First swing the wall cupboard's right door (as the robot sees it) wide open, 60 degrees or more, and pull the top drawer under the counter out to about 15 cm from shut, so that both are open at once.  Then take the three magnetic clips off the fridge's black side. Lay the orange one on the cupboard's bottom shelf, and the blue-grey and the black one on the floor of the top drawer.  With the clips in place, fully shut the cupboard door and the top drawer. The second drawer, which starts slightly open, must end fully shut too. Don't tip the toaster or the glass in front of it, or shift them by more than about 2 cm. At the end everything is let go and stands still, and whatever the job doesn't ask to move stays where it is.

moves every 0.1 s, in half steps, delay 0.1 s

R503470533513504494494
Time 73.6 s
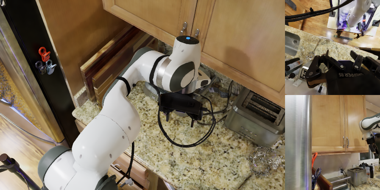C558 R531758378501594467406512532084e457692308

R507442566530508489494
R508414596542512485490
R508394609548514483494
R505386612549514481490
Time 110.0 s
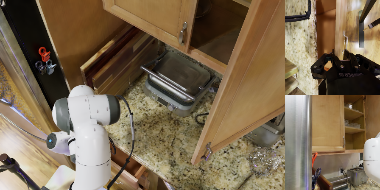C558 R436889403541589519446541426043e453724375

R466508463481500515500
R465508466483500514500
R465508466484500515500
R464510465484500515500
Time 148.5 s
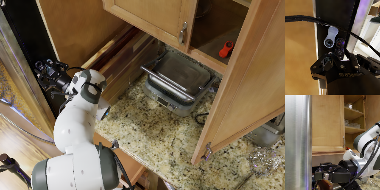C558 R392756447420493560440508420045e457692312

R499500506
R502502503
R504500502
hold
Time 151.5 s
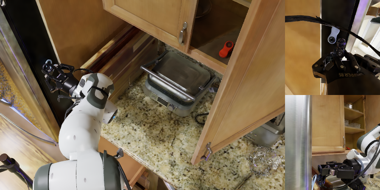C558 R399756444421491560439510421033e459693308

R520494471
R516494475
R513494477
R508496481
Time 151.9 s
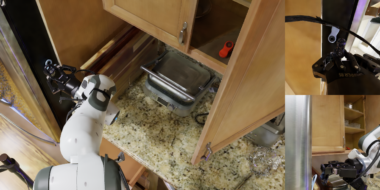C558 R401755442421491560439510421033e459693306

R506496482
R506498482
R508498484
R506496485
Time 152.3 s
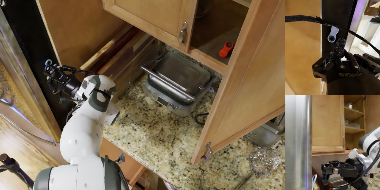C558 R402755442420492560440509421033e459693305

R504496489
R501498494
hold
R498504501
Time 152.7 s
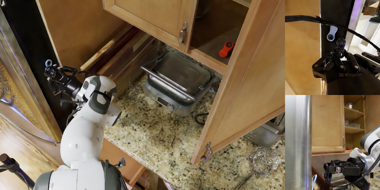C558 R403754440420492559440508420033e459693302

R498504504
R498504504
R499502506
R499502506
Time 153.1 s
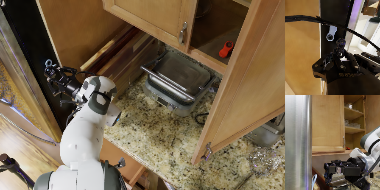C558 R402755439420492559441508420033e459693302

R499502506
R499502506
R499502506
R496528495485498497490
R496554485469494494490
R491574476458490492490
R491582469451488493490
R490586465449488494490
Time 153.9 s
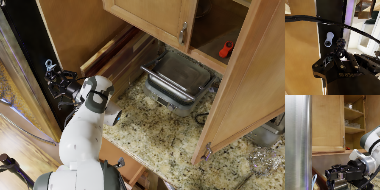C558 R402762437418504557443498418033e459693302

R490590465448488493490
R491592466448488493490
R492592468448490493490
R495592468447492491490
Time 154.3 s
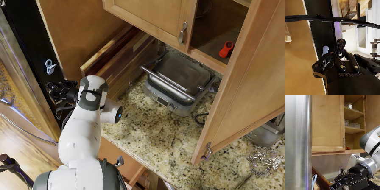C558 R401774432415521548448478417033e458693303

R498592468447494491490
R502590468447496488490
R506588469447498488490
R510586471448500486490
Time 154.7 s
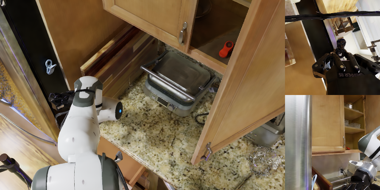C558 R401788426415537538448460424033e458693307

R513584472448502483490
R517584473449504482490
R518580475451506480490
R521580478453508479490
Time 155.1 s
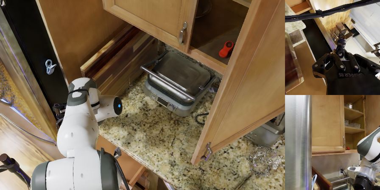C558 R404800421420554527443447438033e457692310

R524578478451510477490
R525578480453512476490
R528576480454514475490
R530574483456516474490
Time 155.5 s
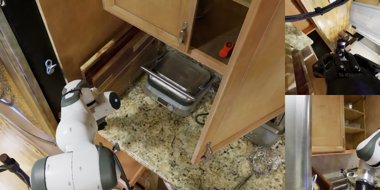C558 R409811416429569516433441455033e456693313

R533572484458518472490
R536570487459520471490
R537568488461520470490
R539566492464522467490
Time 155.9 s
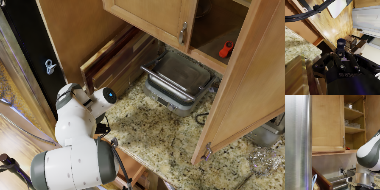C558 R414820413440580508422444471033e455693317

R539566494467524468490
R539564497470528465490
R537564498473528466490
R537562501475530466490
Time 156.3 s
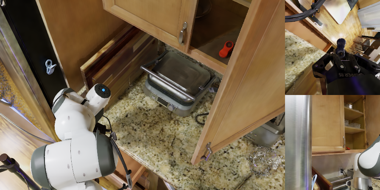C558 R422829412459591500409459492033e454693322

R537560504480532465490
R536558510483534465490
R533556512486536463490
R527556514490536465490
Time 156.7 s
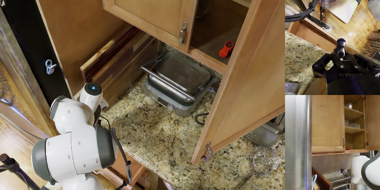C558 R429837413477597497403477511033e453694328

R521556519495538465490
R512560521501540469490
R503564523505542471490
R487576523510542477490
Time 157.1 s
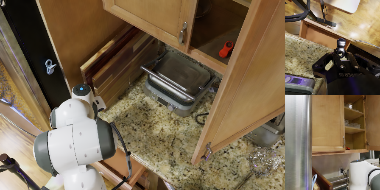C558 R433842415494600500404494528033e453696333

R479584522511540481490
R481576515508532488490
R484572512507524492490
R487564513505520493490
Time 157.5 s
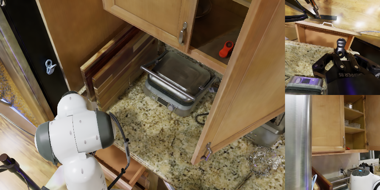C558 R430851419505600508412501547033e451700343

R490556510505516493490
R492550509503514495490
R495544507503510495490
R498538504502508496490
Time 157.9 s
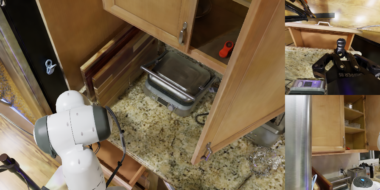C558 R428857421507599512416500555033e448703350

R501536504501506494490
R501534504501506494490
R501534504501506494490
R502530503501506494490
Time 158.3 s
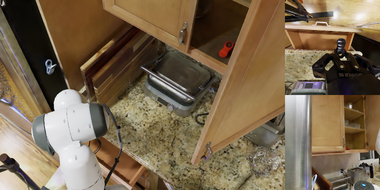C558 R426861421508599513419499558033e445705352

R506526501
R507520499
R510516500
R510514500
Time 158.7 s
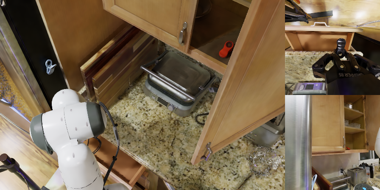C558 R425862422509599514420499560033e444706354

R510514500
R509514498
R504510499
R502506499
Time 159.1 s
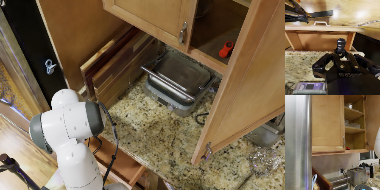C558 R426864422510599514420500560033e443707354

hold
hold
hold
R502496499
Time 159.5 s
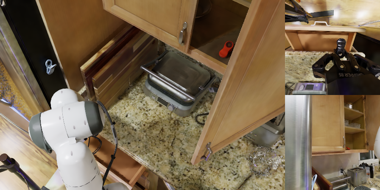C558 R426864422511599513420500560033e442708355

R502496499
R502496499
R502496499
R502496499
R502496499
R503526500
R503556500
R503572500
R497596502
R495608507
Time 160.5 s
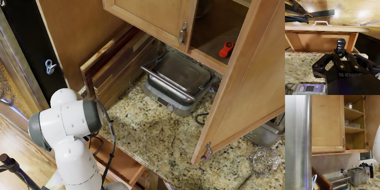C558 R428869421512598513420502560033e440710358

R493602511
R494606512
R496608514
R496590514
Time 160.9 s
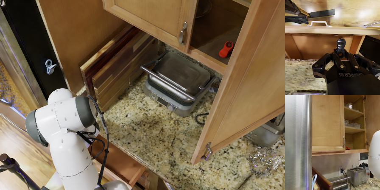C558 R428882421512599512420502560033e433720366

R497590515
R497584515
R498580514
R497562512
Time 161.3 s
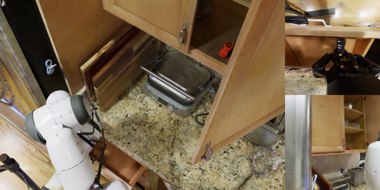C558 R428893421512599512420502560033e428730372

R496556508
R496548511
R496544511
R497540510
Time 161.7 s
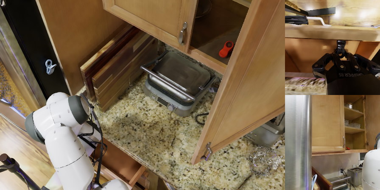C558 R428900422512599512419503559033e425737376

R498536507
R498534507
R498532507
R498532507
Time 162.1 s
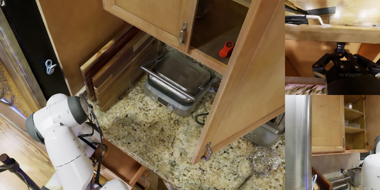C558 R428904422512599512419503559033e424740377

R498528507
R497522505
R497516505
R497512505
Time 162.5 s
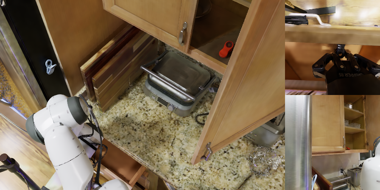C558 R428906423512599512419503559033e423743378

R498510504
R498510504
R498510501
R500508500
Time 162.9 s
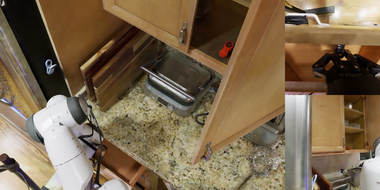C558 R428907423511599513420501560033e423743378

R500504500
hold
hold
R501496502
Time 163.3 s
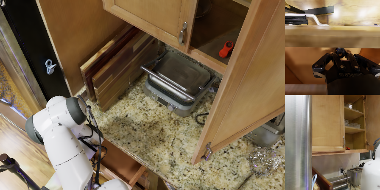C558 R428908423511599513420501561033e422745378

hold
hold
hold
hold
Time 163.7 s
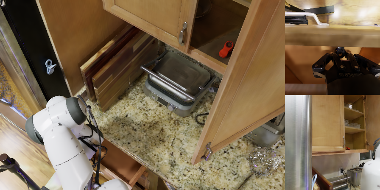C558 R428908423511598513420501560033e422745378

R500498500500500500517
R500498500500500500517
R500498500500500500517
R500498500500500500510
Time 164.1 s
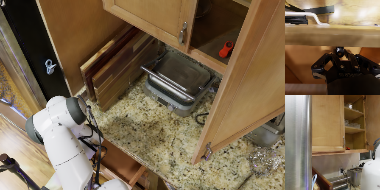C558 R428908423511598513420501560044e422745378

hold
hold
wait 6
R498450497
R496400495
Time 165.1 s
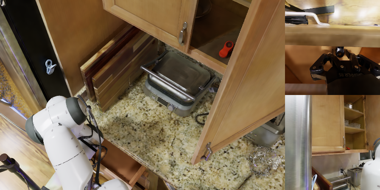C558 R428908423511598514420501560050e423743378

R497356490
R501326479
R506362472
R504360463
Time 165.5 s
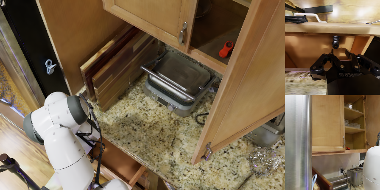C558 R426892426510598516420499559050e426731372

R503358459494500499500
R515352452487494503500
R529344446483490504500
R557372439472480507500
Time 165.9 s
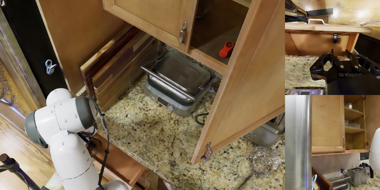C558 R425873424509599514419500559050e437715362

R579402432466474509500
R566444442472478507500
R549464443474474513500
R531472439475470520500
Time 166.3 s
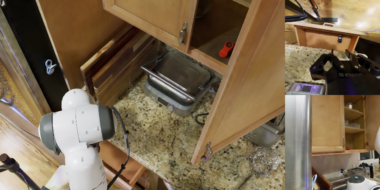C558 R434859419505600502414503551050e451703351

R511470440475468530500
R502462445480466536500
R487458452488468540500
R475456456494468543500
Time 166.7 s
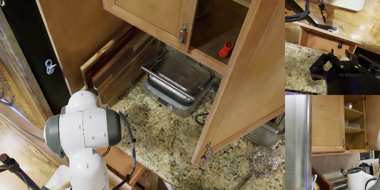C558 R437855411489599489407494535050e457701346

R463454460499470544500
R458450467503472546500
R454446475508474545500
R453442483512476547500
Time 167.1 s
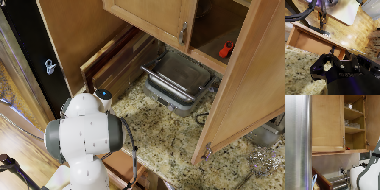C558 R431850406468594486407471521050e458698341

R453438492518478545500
R452436500524480543500
R452432510530482540500
R453430515534484539500
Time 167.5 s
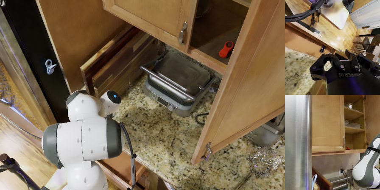C558 R424842407448585490415448507050e458697337

R454428519536488538500
R455428521536488538500
R456428522537490537500
R457428524537490537500
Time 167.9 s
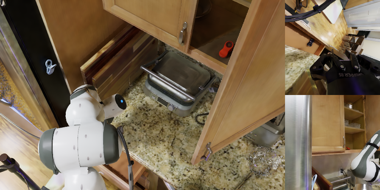C558 R416832411432573501427432489050e456695332

R462426526539492536500
R466424527540494534500
R472420532543496532500
R477418536545498528500
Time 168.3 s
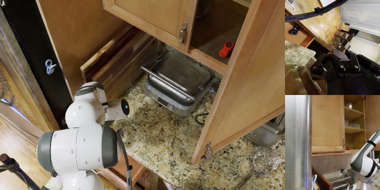C558 R410822416419558512442424471050e456695330

R487414538547502524500
R491412540547506521500
R498410540549510517500
R504410540551512516500
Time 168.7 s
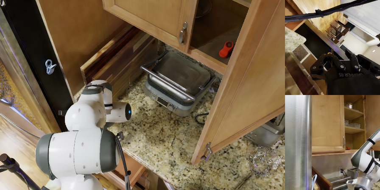C558 R407812422413544524450426454050e455694328

R507410538550512514500
R510410538548512513500
R511410540550514511500
R511410540550514511500
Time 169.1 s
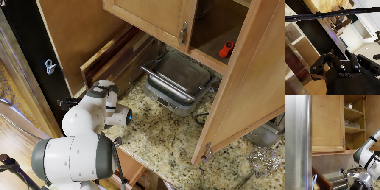C558 R407798431413527541452439437050e454693323

R511412540550514511500
R511412540548514513500
R510414541550514514500
R510414541550514514500
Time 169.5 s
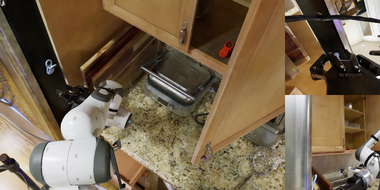C558 R409784439416509553449455426050e453693321

R509414544550514514500
R509416547548512513500
R505444535533508509500
R503472526518504506500
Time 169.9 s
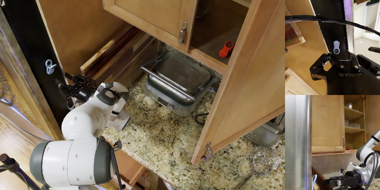C558 R410772444420491559446471421050e453693321

R499492518507500505500
R498500514
R497500512
R497500512
